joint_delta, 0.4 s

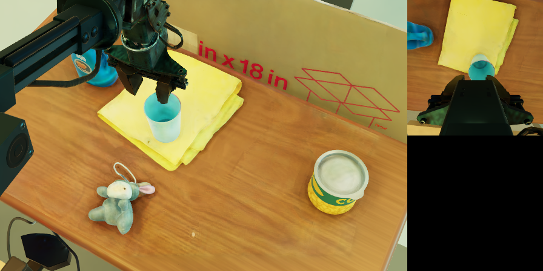R joints 9 9 14 0 62 1, 328 52 112, 7 1 -100, 13 -99 0, 31. Camera 31 -184 600, 46 25 -85, 48 -88 0

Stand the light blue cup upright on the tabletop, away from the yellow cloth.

R506518493499486510501
